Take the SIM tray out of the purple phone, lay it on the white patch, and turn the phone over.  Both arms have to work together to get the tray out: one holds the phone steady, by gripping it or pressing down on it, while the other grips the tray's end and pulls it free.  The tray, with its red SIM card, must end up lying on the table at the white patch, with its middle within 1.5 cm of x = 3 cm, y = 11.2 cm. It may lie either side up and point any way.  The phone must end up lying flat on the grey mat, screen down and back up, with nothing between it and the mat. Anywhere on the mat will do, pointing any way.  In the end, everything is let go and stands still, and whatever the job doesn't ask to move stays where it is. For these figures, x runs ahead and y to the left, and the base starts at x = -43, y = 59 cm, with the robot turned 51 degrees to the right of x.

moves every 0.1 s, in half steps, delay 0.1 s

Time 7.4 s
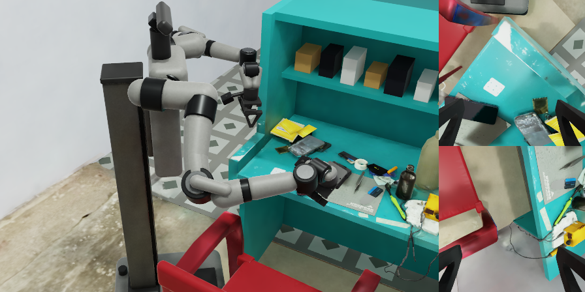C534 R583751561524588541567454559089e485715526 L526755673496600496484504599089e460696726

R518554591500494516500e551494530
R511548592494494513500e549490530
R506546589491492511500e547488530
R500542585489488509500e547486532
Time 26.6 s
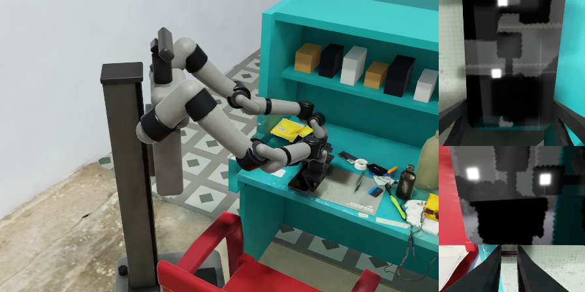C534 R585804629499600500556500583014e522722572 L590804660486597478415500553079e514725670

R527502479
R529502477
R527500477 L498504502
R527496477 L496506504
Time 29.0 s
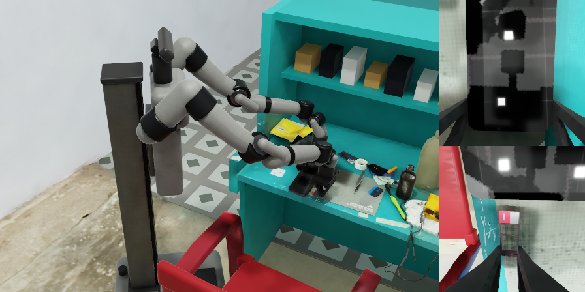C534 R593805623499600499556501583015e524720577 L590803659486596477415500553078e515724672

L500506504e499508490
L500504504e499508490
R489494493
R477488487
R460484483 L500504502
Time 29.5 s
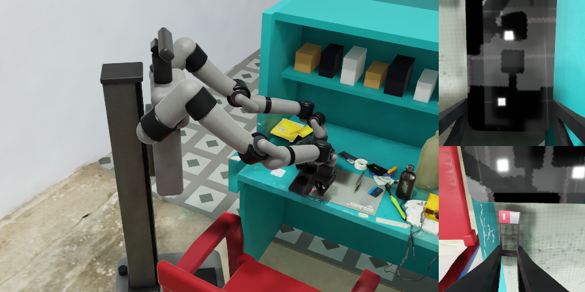C534 R592804624499600501556500583015e524720574 L590803659486596478415500553078e515724672

R448484478 L500504502
R438488497 L500504504
R434492512498498502500 L499504506
R456498511 L500504504
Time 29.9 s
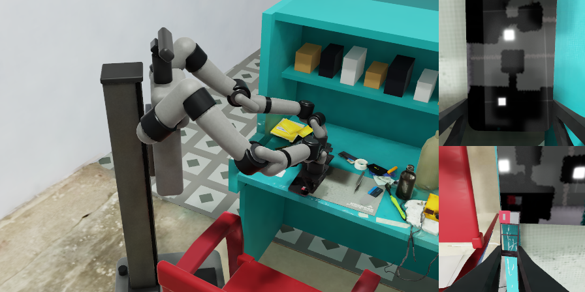C534 R582800623500600500556500583015e521719562 L590803659486596478415500553078e515724672

R456498517 L502504502
R441498525500498502500 L502504502e498510498
R432502528500494502500 L502504502
R436506529500492502500 L502502502
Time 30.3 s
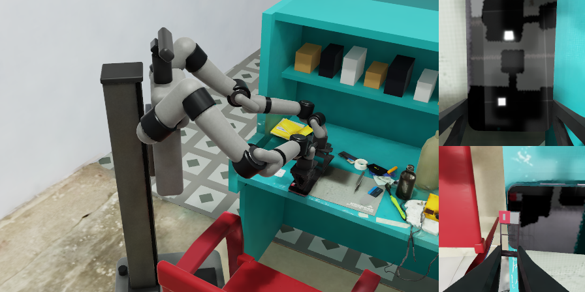C534 R572798628500600500554500584015e519719559 L590803659486596478415500553078e515724672

R436506533500490502500 L502502504
R438510531498490502500 L502502504
R443510540500484502500 L502502504
R444512546500478502500 L502502504
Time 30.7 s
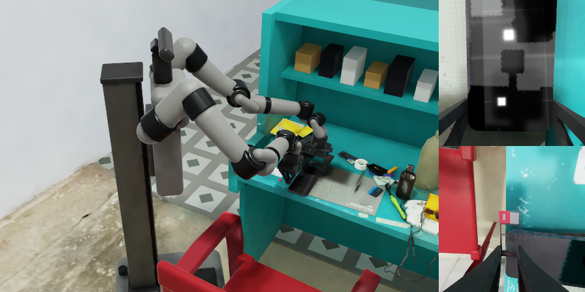C534 R562799634501600500548500588015e519719559 L590803659486596477415500553078e514724672

R453508541500482502500 L502502504
R476508554500484504500 L502502504
R501510564500482502500 L502502504
R506512573500480502500 L502502504
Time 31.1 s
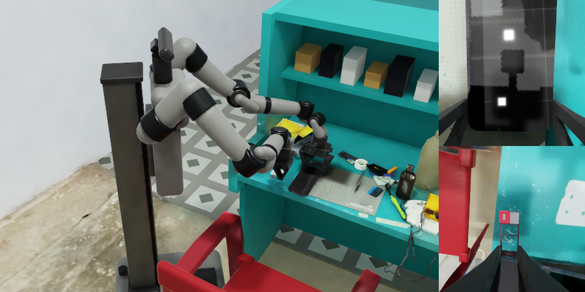C534 R557800643500600499536500593015e520721564 L590803659486596478416500554078e514724672

R498506548502488502500 L502504504
R500510538502492502500 L500504504
R506516533500492502500e507500545 L502502504
R508516537500494502500e506500549 L502502504
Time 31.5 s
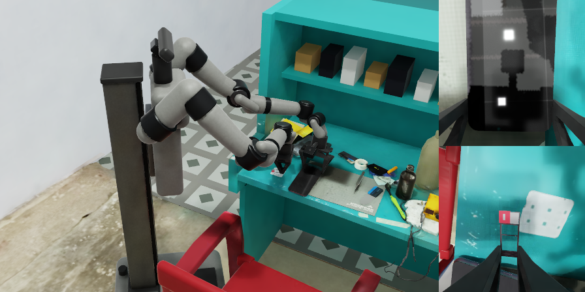C534 R559801653500600499528501596015e521722574 L590803659486596478415500553078e514724672

R503506541502492502500 L500504502
R502504534502494500500 L500504502
R506508521 L502502504
R503516512502498500500 L503502506
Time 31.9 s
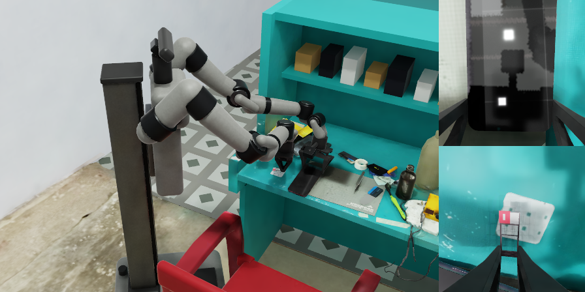C534 R561803659500600499524501597015e522722582 L589803659485596478416500554078e514724672

R503516508 L504502504
R499516508 L502504504
R497516510502498502500 L504502504
R495514507 L503502506
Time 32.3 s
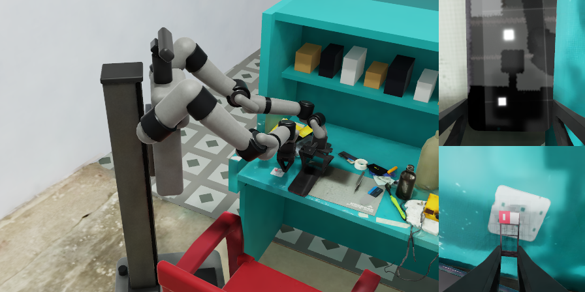C534 R563804660501600498523501597015e522722585 L589803659486596478416500554078e514724672

R495512505 L503502506
R493514505 L504502504
R494514503 L504502504
R494510503 L502502502
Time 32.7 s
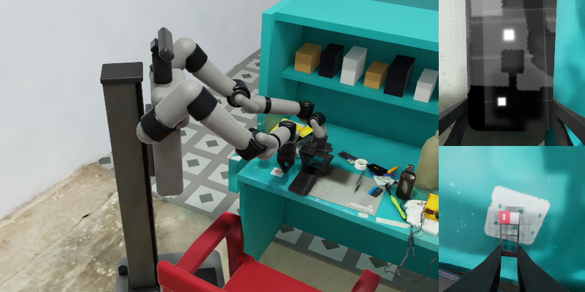C534 R563806660500600498522501597015e522722586 L590803659486596478415500553078e514724672

R494506503 L504502502
R494506503 L504502502
R494506503 L504502502
R494506503 L502502504
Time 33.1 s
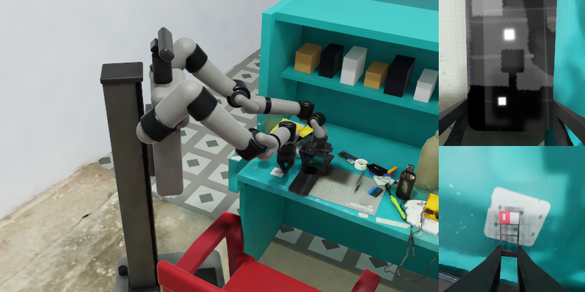C534 R563806660500600498522501597015e522723586 L590803659486596478415500553078e514724672

R494506503 L504500502
R496506502 L504500504
R498504500 L502502504
L502502502
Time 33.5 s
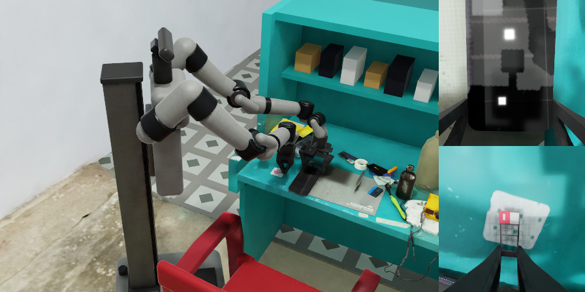C534 R562806660500600499523501597015e522723586 L590803659486596478415500553078e514724671

L502502502
L502504504
L502504504
R498502502500500500518 L502504504
R498502502500500500518 L502502504
R498502500500500500511 L502502504
L502504504
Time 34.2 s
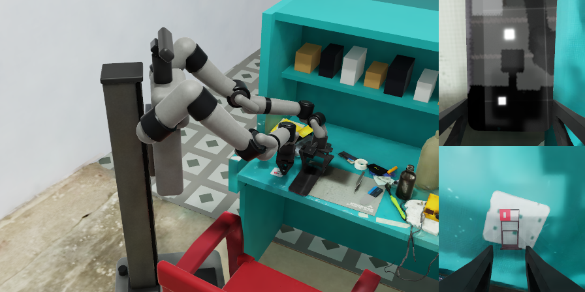C534 R562807660500600499523501597030e522723586 L590803659486596478415500553078e514724671

L502504504
L502502504
L502502504
L502502504
L502504504
L502504502
L502504504
L502502504
L502502504
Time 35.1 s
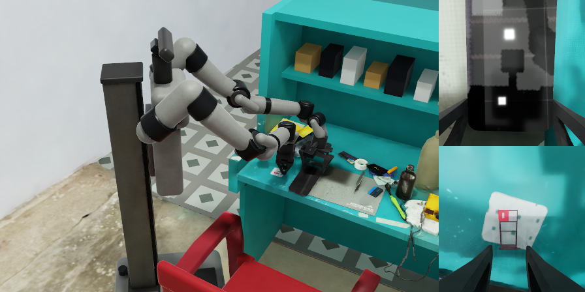C534 R562806661500600499522501597031e522723586 L590803659486596478415500553078e514725671

L502502502
L502502504
L502502502
hold
L502502502
L502502502
L502502502
R500496500500500500540 L508500499498500496490
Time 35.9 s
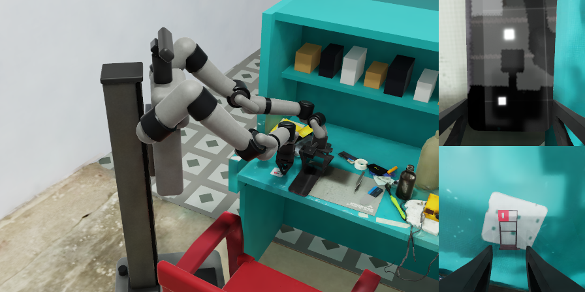C534 R562806661500600499522501597031e522723586 L589803659486596478415500553078e514725671

R500488498500500500540 L515498496497500492490
R499478494500500500540 L525494491493500487490
R499472488498500500526 L532488486492500483490
R496470469502500500513 L532482484488500480490e502494498
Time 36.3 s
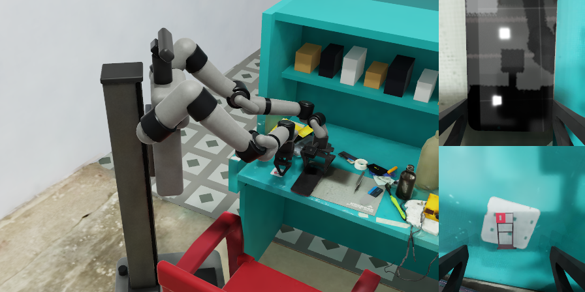C534 R561803662499600502523498597081e522723583 L592803658491596475415506553078e514725672

R487466454506502501500 L528478481484502480490e502488500
R479468423518504502500 L514472488483502488490e501494494
R471470402528504501500 L504470482479502491490e497496490
R470474382534508502500 L493468471476506495490e502490484
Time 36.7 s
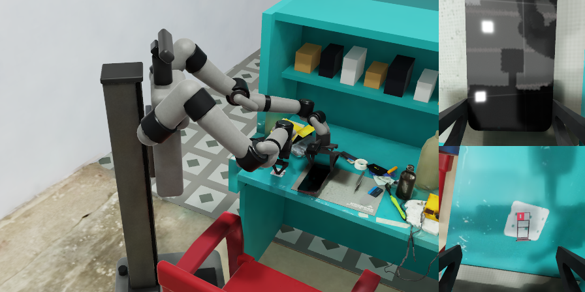C534 R556795654498599514523486596088e520720567 L597798654501593464417521552078e514723674

R464466377536508504500 L489462458472508497490e514462486
R466462393536506506500 L489460456470506494490e519444492
R475460404534506506500 L493454457471506491490
R491448408534508504500 L494454469471506489490
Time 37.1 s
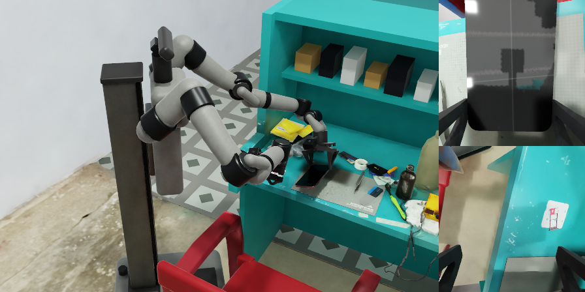C534 R548788633496591540528462588088e510711540 L594793647502584446420534550078e516717674

R495438409534506504500 L494460481469504486490
R503436404534506504500 L491464489468502484490
R505432406534506504500 L489468489466502484490
R510434415534506504500 L487466486466504484490
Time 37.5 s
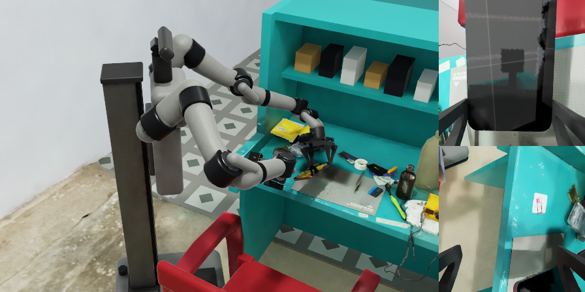C534 R547775616495577564532441574088e499700526 L592784641507569428427552543078e516715676

R514436419532506504500 L491462487468504480490
R516444433532508504500 L486466484468504482490
R516446453532506504500 L486462482468502482490
R513456473532506506500 L480462480470502484490e499494506
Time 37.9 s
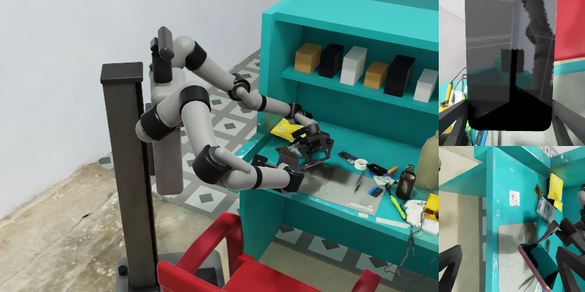C534 R549761603496558581536425556088e493694522 L590777638513549414435570530078e514720677

R510458487532506506500 L477456475470502484490
R509462493530504503500 L471452474474504485490
R511462493530504503500 L469446472474502485490
R508462499530504503500 L462442463472502485490
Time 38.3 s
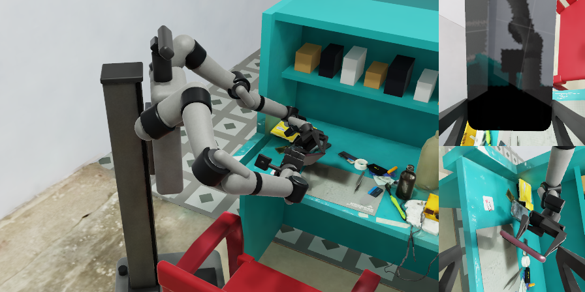C534 R552753600498538592540415536088e493696521 L584770633515529406444581516078e514719678

R506460503530504503500 L454440462474502485490
R504464502526504505500 L457442469477500487490e485424524
R504470502524502505500 L464444478481494490490e471440559
R506478503520502502500e496530502 L466444482481494488490e465460572
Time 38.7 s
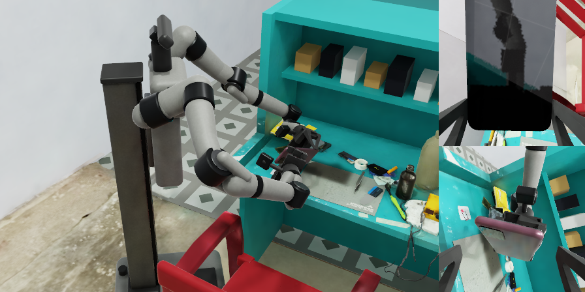C534 R553746601500519598542411518088e494697522 L576761624512512401451587504078e511714680

R506488503516502502500e494534501 L454452481479496489490e459482578
R495498505510500503500 L457476489484498496490e463500560
R495500507506498503500 L480488502492498499490
R498496504 L500492504
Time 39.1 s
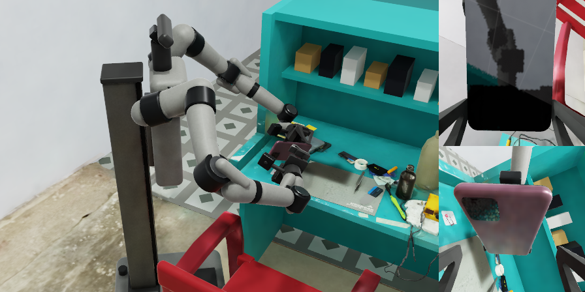C534 R554744601502510599543410508088e493702523 L569754619513501401456590495078e505711690

R500496502 L502490498
Re496506500 L502492496
L502494496
L502494496
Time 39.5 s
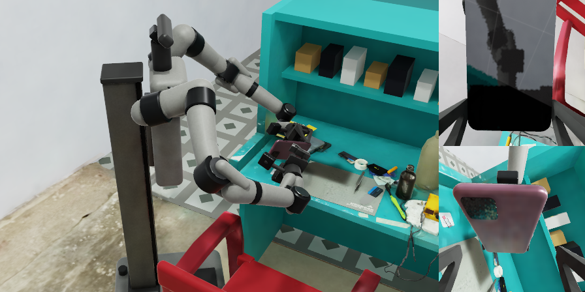C534 R555743601502508600543410507088e493703523 L569754621514501401456590495078e504711691

R494500501 L502494496
R496498502 L502494496
L502494496
L502494498
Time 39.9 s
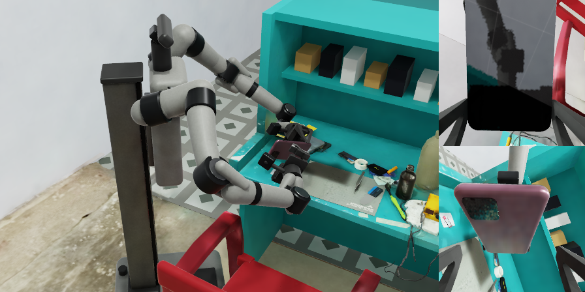C534 R554743601502508600544410507088e493704523 L569754620513500401456590494078e504711691

L502494498
L502494498
L502494498
L502494498
L502494498
L502494498
L502494498
R502506516506492501500 L502494498
R504512533512486501500 L502494498
R507510527510490501500 L500496498
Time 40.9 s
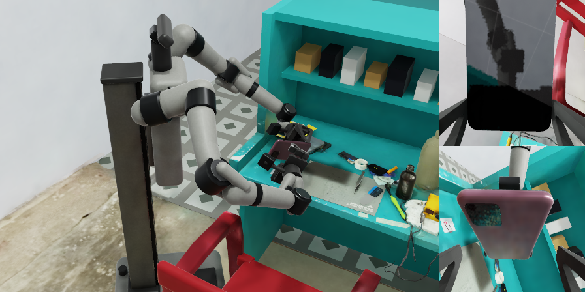C534 R553744603497505600544411506089e494706524 L569754620513500401457590494078e505711691

R505502525504494500500
R508500521500498498500
R507500523502498498500
R502502516
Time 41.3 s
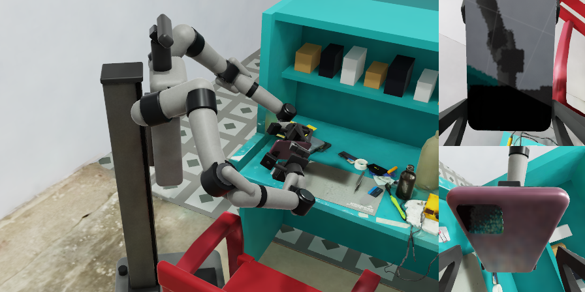C534 R554745608492501600544410504089e498711529 L569754620513500401457590494078e505711691

R501504510
R501502510
R499504512
R498500514
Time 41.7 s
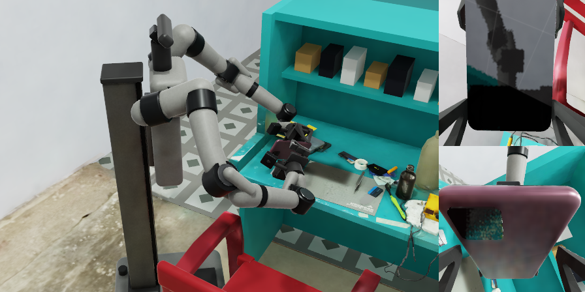C534 R554746611492500600545411503089e499713530 L569754620513500401457590494078e505711691

R498500514
R498500514
R499500512
R499500506
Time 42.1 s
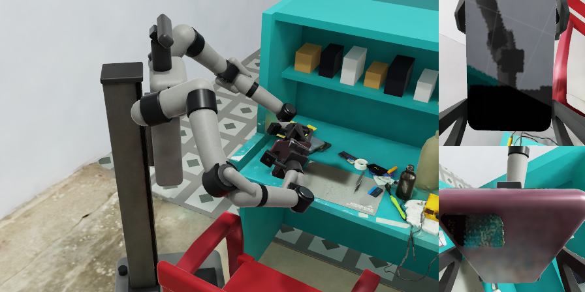C534 R554746613492500600545411504089e499713531 L569754620514500401457590494078e505711691

hold
hold
hold
R500500502498500500460
R500498502498500500460
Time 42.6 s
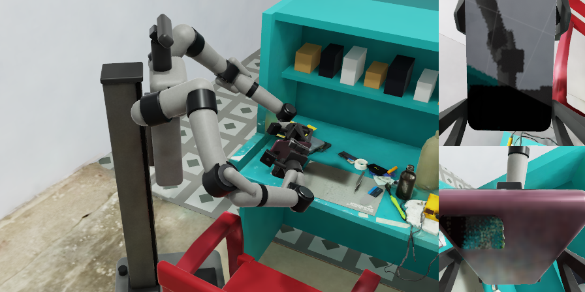C534 R554746613492500600545411504083e499713531 L569754620513500401457590494078e505711691

R500498500498500500460
R500498502498500500460
R498498502500498500460
hold
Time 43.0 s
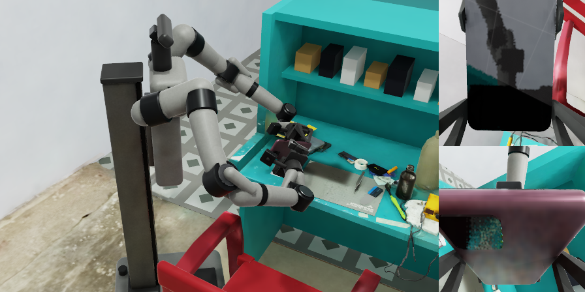C534 R554746614493501600545411504078e499713531 L569754620514500401457590494078e505711691

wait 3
L500500500500500500514
L500500500500500500513
L498500498502500500511
R504496498 L498502502
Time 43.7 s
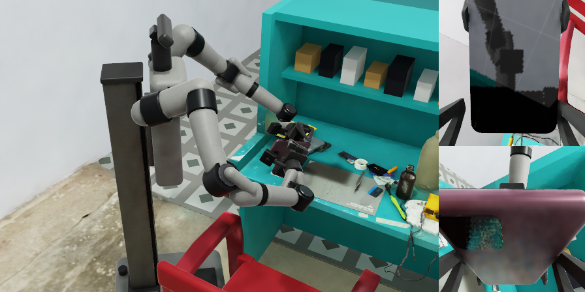C534 R554746614491501600544411505078e499713531 L570753620514499401457590493088e505711691

R504496498
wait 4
R500500496 L497500506
R501500494 L495498511
R503500492 L490496519
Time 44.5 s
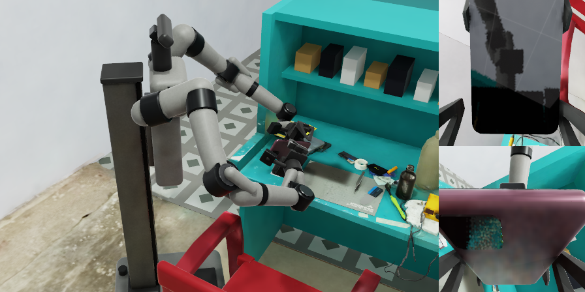C534 R554746614491501600544411505078e499713531 L570753620514500401457590494089e504711692

R505502491 L489496527e474518531
R509504493498502500490 L490494531e465522538
R513508493494502497490 L488494535500494500500
R523516497487500490490 L486494535506492497500
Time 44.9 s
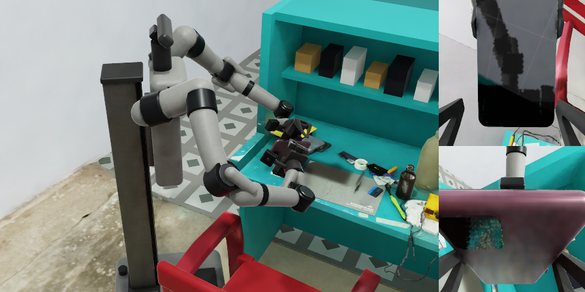C534 R554747613491501600545411505078e500713532 L567751624514500401458590494090e500712697

R530514505482498486490 L488488531511488493500
R538514517478496479490 L489484529513482491500e444488562
R544522519473496475490 L490482531517480490500e436490565
R548532524465496472490 L488490533519478492500
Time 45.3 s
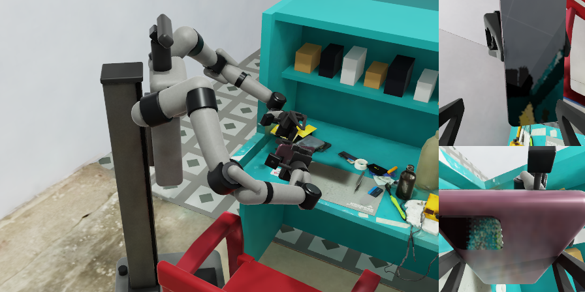C534 R559753614489517598535408520078e503714534 L566746628523505403465594497090e492708708

R547534526463494472490 L490496535519478492500
R551534530462494467490 L490496531517480492500
R555534533462494467490 L499492530515482490500e456488531
R550536534462492467490 L501494530515484490500e459498525
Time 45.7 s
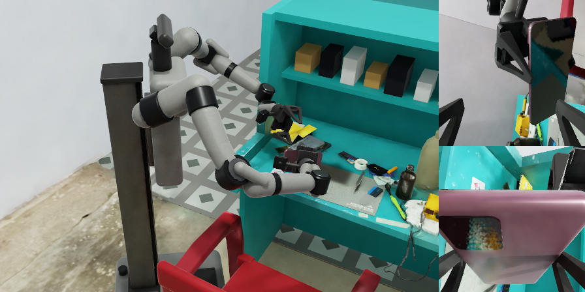C534 R568763619491547588514413548078e508715540 L565743634538514409471596503090e483703716

R550534536463494468490 L499506530515484494500
R544532533465496470490 L497512530515486496500
R538530535469494474490 L499506528515486494500
R538532541467492472490 L503502529513486493500e472494515
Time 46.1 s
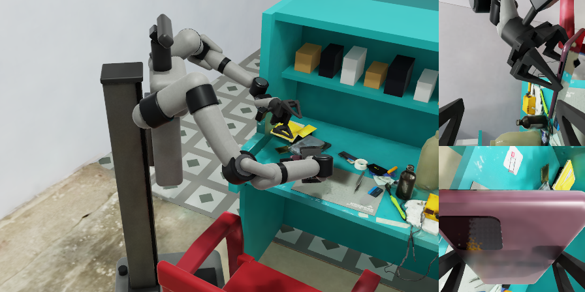C534 R577773624500570571494429570078e513716548 L566742639549520415477597509090e476700720

R539536547465494472490 L503502530513486493500e472498515
R539540549463494470490 L506508533513484493500
R541540549463494470490 L506510533513486493500
R540538553463492470490 L507506529513488495500
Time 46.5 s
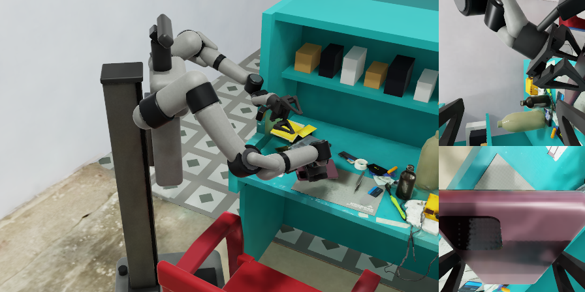C534 R584783631513586550478454586078e517717558 L568741645559523423481597515090e472699723

R540538553463492470490 L507504525511488495500
R538536553467494472490 L502506514506494497500e487508505
R534536550471494472490 L497506506e490514503
R529534544476494477490 L494510501
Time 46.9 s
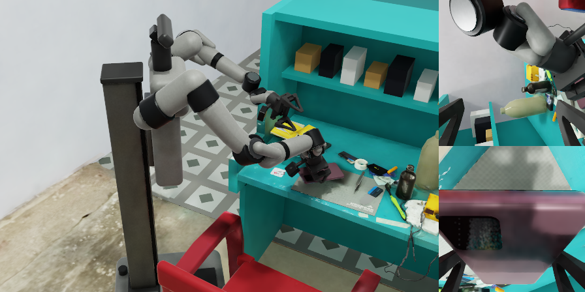C534 R591794640529592526467484593078e520717573 L570740649565525428484597519090e470698724

R524530537482496482490 L494510501
R517524528491498489490 L494508499
R507522523497498494490e506476551 L496508500
R504520515e507472543 L496506500
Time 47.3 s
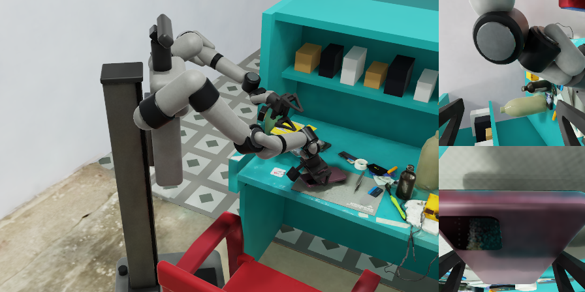C534 R594803644537592514464500593078e521717586 L569740649565525428484597519090e469699724

R507512509 L496506500
R511502511 L496506500e492516501
R509502511 L496506500e490518501
R503502508e503480530 L492510499
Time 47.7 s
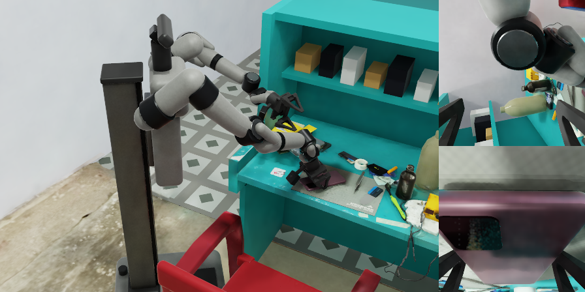C534 R595807644538591514463502593078e522713593 L570740649566525429484597519090e469700724

R501502506e501480526 L492512499
R506498505 L492510499
R506498505 L494508499
R501500506 L494508499
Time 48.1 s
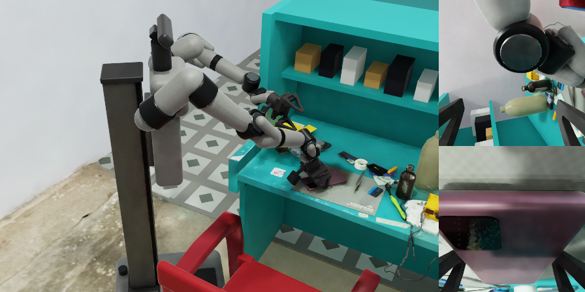C534 R595807644539591513463502593078e522710596 L570740649566525429484597519090e469701724

R499500508 L494508499
R499500506 L494508499
R499500508 L494506499
R499500506 L496504500
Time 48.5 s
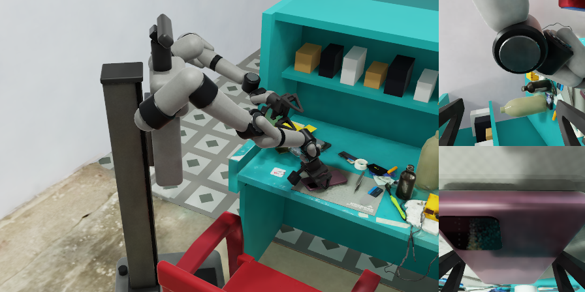C534 R596807644539591513463502593078e522710597 L569741649565525428484597519090e469701724

R499500506
R499500506
R497500506
R497500506
hold
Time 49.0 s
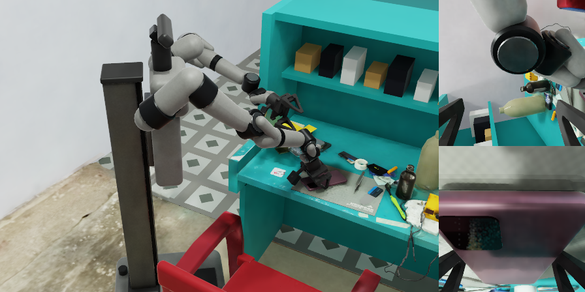C534 R595807645539591514464501593078e522711597 L569741649565526428483597519090e468701724

hold
hold
R502500502502500500514
R502500502502500500513
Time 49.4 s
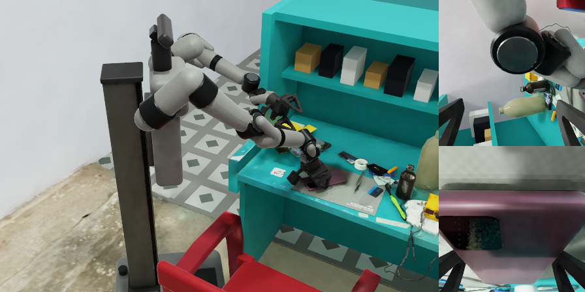C534 R596807645539591514463501593078e522711597 L569741649565526428483597519090e468701724

R498500504502500500512
R496500504
R500500498
hold
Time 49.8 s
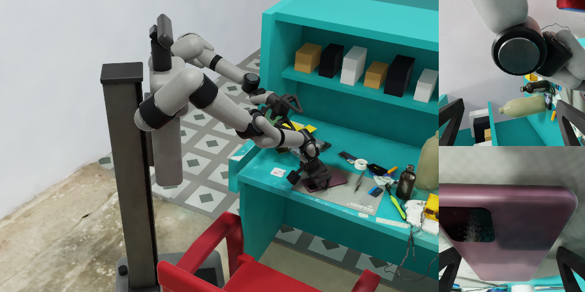C534 R595807646539591515463500593089e522711597 L569741649565526428483597519090e468701724

hold
R500496500
R500496500
R498492498
R500484498
